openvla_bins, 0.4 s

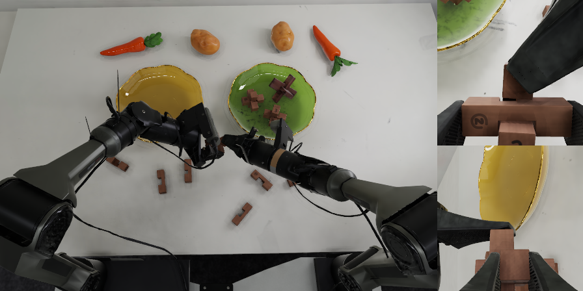R 27 -10 781, -75 -31 58, 49 33 81, 18. L -10 -6 785, 69 19 70, 27 83 -49, 61. Camera 850, 0 -37 -93

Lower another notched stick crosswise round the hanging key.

129 128 129 128 129 129 7 128 133 138 125 124 132 126
